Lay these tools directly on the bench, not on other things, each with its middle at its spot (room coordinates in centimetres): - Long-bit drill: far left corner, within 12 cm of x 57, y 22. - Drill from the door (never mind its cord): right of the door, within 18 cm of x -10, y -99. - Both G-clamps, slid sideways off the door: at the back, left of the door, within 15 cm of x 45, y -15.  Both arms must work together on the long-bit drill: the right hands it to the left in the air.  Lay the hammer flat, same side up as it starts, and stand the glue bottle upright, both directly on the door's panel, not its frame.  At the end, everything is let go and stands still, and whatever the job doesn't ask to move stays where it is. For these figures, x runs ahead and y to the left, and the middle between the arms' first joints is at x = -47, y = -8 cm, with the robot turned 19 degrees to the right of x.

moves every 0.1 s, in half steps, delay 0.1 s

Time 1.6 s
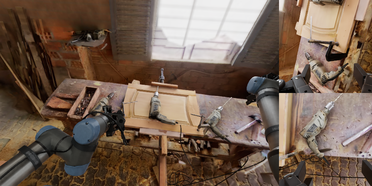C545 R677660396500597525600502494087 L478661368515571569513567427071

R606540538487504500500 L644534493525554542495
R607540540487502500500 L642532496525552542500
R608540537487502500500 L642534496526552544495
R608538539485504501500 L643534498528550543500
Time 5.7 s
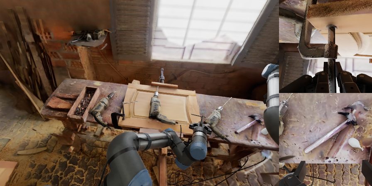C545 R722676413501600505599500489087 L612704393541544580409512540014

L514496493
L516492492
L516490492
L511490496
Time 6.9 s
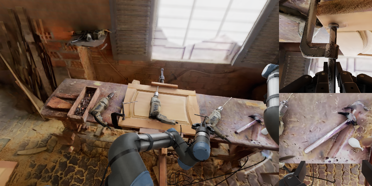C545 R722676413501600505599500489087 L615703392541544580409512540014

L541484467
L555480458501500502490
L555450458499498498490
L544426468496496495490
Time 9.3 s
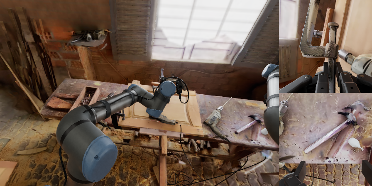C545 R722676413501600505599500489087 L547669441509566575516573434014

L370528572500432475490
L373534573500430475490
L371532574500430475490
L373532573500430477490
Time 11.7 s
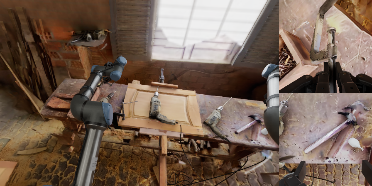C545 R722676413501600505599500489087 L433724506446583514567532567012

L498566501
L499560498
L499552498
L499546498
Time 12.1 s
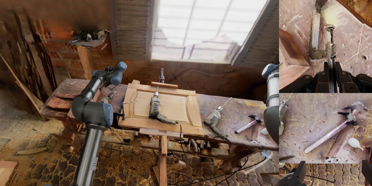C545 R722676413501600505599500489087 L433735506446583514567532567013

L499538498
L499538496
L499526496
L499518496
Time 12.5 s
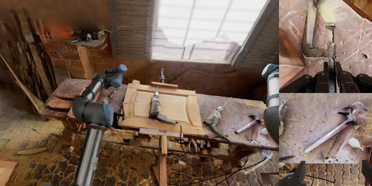C545 R722676413501600505599500489087 L433740506446583514567532567013

L499508498
L499508498
L499508498
L499506498
L499506498
L499506498
L499506498
L499506498
L499506498
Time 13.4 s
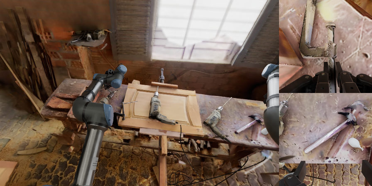C545 R722676413501600505599500489087 L433741506446583514567532567013

L499504498500500500514
L499502498500500500514
L499500498500500500514
L503494501500500500506
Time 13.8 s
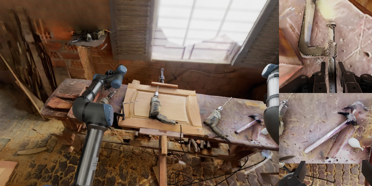C545 R722676413501600505599500489087 L432742506446583513567533566025

L501484502
L501472502
L500446500
L501418502
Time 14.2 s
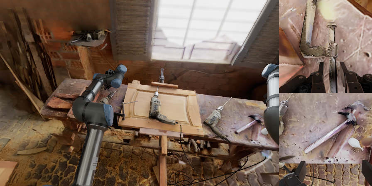C545 R722676413501600505599500489087 L432741506446583513567533566027

L507392489497500497500
L513386476493502492500
L530392445484504484500
L542408424476508479500
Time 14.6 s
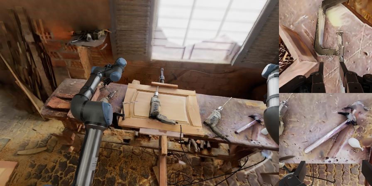C545 R722676413501600505599500489087 L434724503449585510568533565027

L553428395467508471505
L560436386464510468505
L564446377461510465508
L564446379461512467500
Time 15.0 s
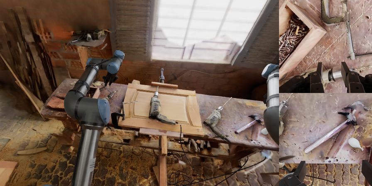C545 R722676413501600505599500489087 L443712485465593494577533554033

L566450378461510465505
L566452378461510465500
L570456377461510465505
L570458377461512465500
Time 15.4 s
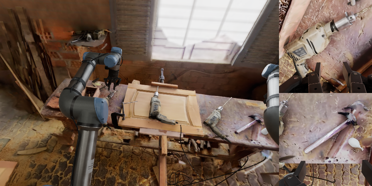C545 R722676413501600505599500489087 L455704463485594471587527541038

L572462376461512465505
L574466377459512466500
L572474378459510466500
L574478382459510466500
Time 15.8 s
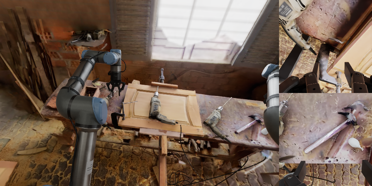C545 R722676413501600505599500489087 L468698441502585448594516529043

L564486396466510467500
L557488413469510472500
L538492438481506481500
L527492457485504488500
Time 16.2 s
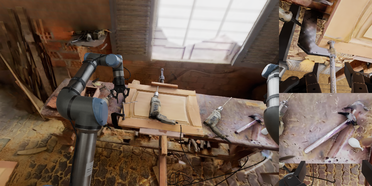C545 R722676413501600505599500489087 L479696423513570430598503521043

L512498479494502496500
L506494492
hold
hold
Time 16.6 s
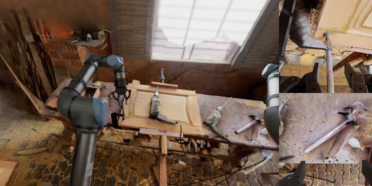C545 R722676413501600505599500489087 L481696419515567427598501520043

hold
L502504493500504500500
L502510489497510499500
L504522473493522498495
L502530463491530499495
L503540454489536499491
L503542453489536499500
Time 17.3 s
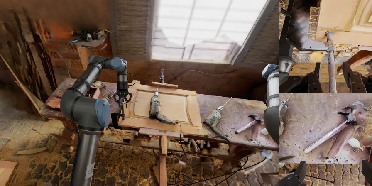C545 R722676413501600505599500489087 L482699414505564423600500506038

L502532463492528501495
L502524474494520500500
L501512489498508501465
L501506496499504498466
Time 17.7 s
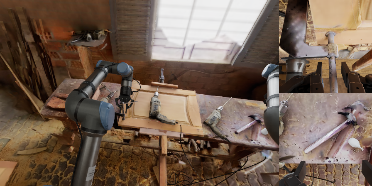C545 R722676413501600505599500489087 L482704408492560421600501491033

L499500498500500500469
L501496502500500500485
L496496501501500502486
L494498500501500502486
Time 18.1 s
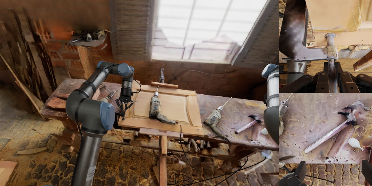C545 R722676413501600505599500489087 L482705408491560420599500489013

L489498499501500502486
L487496500
L485496501
L485496501
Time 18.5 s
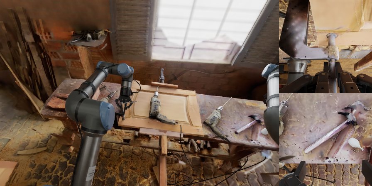C545 R722676413501600505599500489087 L481706408491560420599501489013

L485494501
L485492501
L492492501
L494494500
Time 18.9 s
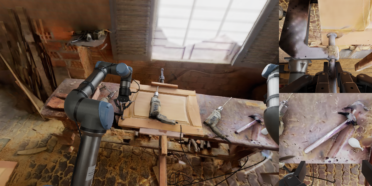C545 R722676413501600505599500489087 L479705408491560420599501489013

L500496500
L500496500
L500496500
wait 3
L489490499
L480484503
R496504506503496501500 L474460505508500497490
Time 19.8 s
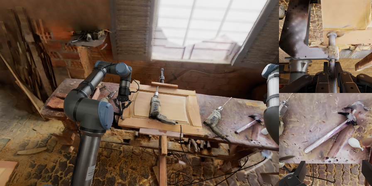C545 R722676413501600505599500489087 L478705408491560420599501489013

R492506509503490501500 L475442508513500495490
R484514516503476501500 L472438524532500495490
R479516520504466501500 L467452541545500495490
R466526531507450502493 L465468565561498494490
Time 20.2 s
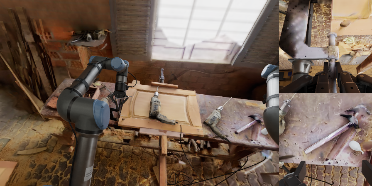C545 R720678414500600506600500498087 L473695411492569428599500489013

R461532534508442504493 L465474577566496494490
R455532541508432504488 L470490591570492495490
R455536543508430504494 L475494593571488497490
R452540544510426503491 L479502600571484499490
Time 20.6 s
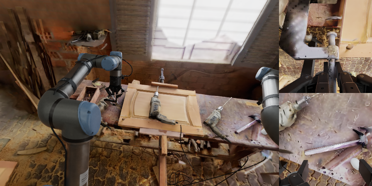C545 R714683420495599510594502534078 L467691425496593462600501492013

R452542544510428503495 L482504603570482499490
R451540542508428506491 L485510611564478501490
R454540543506428506495 L484512615562478502490
R454538543506426506493 L485520623553474505490
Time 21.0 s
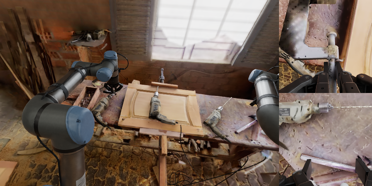C545 R707689427489599512574501568071 L464692442499600499600501503013

R454538543506428506500 L486524627549470508490
R451538542504428507500 L490530637541466509490
R453538541503428508500 L490534639540464512490
R452538544503426508500 L488536644536464511490
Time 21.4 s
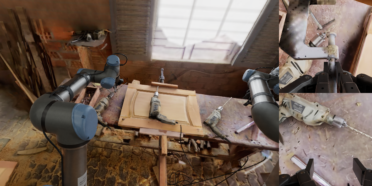C545 R699696434480598508536500593064 L462696464491595530598502521013

R454538543501428510500 L489538641536464511490
R453540541501428510500 L488544639533466510490
R453538541499428511500 L489550635529468509490
R455542541501428508500 L488566627519470506490
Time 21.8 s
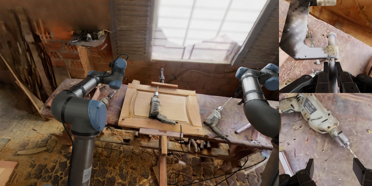C545 R690703443472596497486499599064 L459703493475584548589501545013

R455542541499430509500 L486576621512472504490
R459550535501436508500 L489588599503478503490
R461552534501440508500 L491590585501482502490
R474566524499458504500 L497598554498490501490
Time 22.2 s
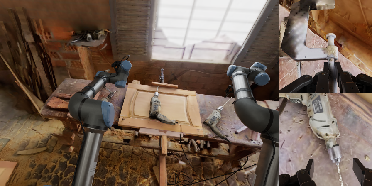C545 R682711449471594485446497584064 L457716513465580549581500559013

R482572517499474503500 L498596539500494500490
R492564507498490501500 L501594516
R494550502 L502582512
R498526501 L501570504
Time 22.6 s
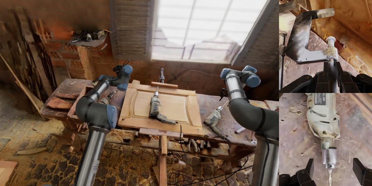C545 R679722452472594480434497575064 L457732520463580547579500562013

R498514501 L501558502
L500550500
L500540500
L500528500
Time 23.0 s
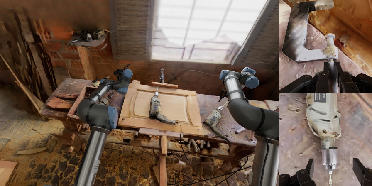C545 R679725452472594480434497575064 L457741520463580547578500562013

L500516500
L500508500
L501506497
L501506497
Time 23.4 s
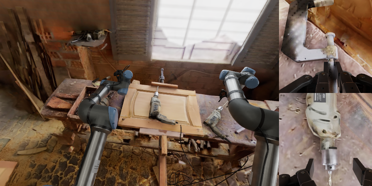C545 R679725452472594479434497575064 L457743521463580547578500562013

L500506500
hold
hold
hold
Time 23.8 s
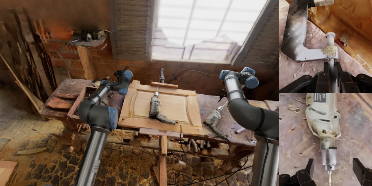C545 R679725452472594479434497575064 L457743521463580547578500562013

hold
R499512498 L501502497500500500515
R499524498 L501502497500500500515
R499538498 L501500497500500500515
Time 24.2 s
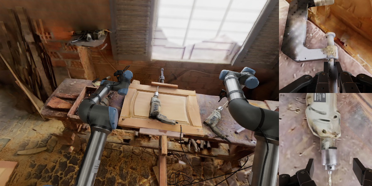C545 R679726452472594479434497575064 L457743520463580547578500562018

R502542499 L500496500500500500505
R501544497 L502486499
R501542497 L503476497
R501540497 L504452494
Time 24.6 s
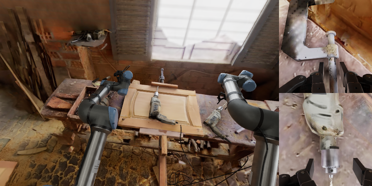C545 R679733452472594480433497575064 L457743520463580547578501562027

R500540500 L505434490
R499536498 L497408480503506501500
R501534497 L488394472505512502500
R501524497 L478384465505518502505
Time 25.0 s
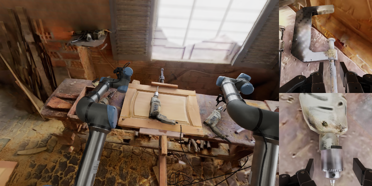C545 R679739452472594480433497575064 L458734519463580547579501562027

R502518499 L472384467505520502505
R499506498500502500460 L473400469505518502506
R499502498500502500460 L477414476505516502500
R501500497500500500460 L483442482503510501500
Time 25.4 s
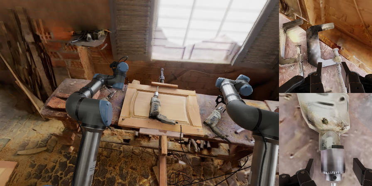C545 R679742452472594480433497575064 L454714513467578554586500552033

R503496501502500499460 L490456489503506501500
R503496501502500499464 L496478493
R503496501500500500464 L497488497
R500494500500500500464 L499496498
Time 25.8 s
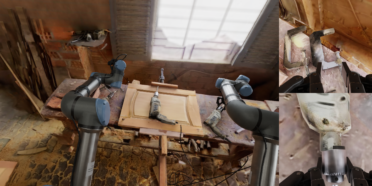C545 R679742452472594480434497575036 L452706510469577556588500548034

R500496500 L500494500
L500494500
hold
hold
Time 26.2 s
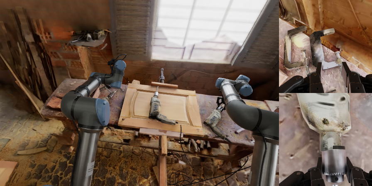C545 R679742452472594479434497575036 L451706510469577556588500548034

hold
R499486498503500497490 L501492496501506502500
R499476498506500492490 L503488490500510506500
R492452494509500484490 L507478478503522514500
R489436493512500479490 L511472471503528520500
R478414486513500476490 L519458456506542530507
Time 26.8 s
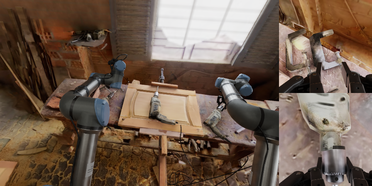C545 R679739451476595482434498575036 L452704509470575558590503543034

R473406482515500476490 L523448450506550536507
R461398473516500473490 L527438438509562544510
R453398467517500471490 L530430433507568546500
R441404459517502469490 L532430428508572548508
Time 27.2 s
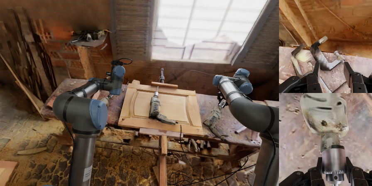C545 R674724448491599490433501575037 L455695500474567570596522515041

R434406455519502468490 L532426428509570550500
R426414449519502468490 L532428428511570549508
R420422445519502468490 L530428428511570549500
R414430441519502468490 L532432428511570549508
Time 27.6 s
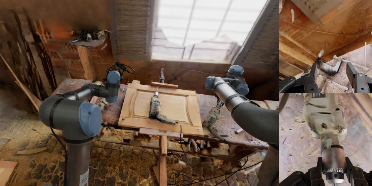C545 R661705439514599503435507576037 L462681485492556583579554472051

R412434439519502468490 L534432427511570549500
R414434441519502470490 L542436426516564552507
R417432444520502472490 L549440428520560552500
R430412456519500475490 L564448427531554555500
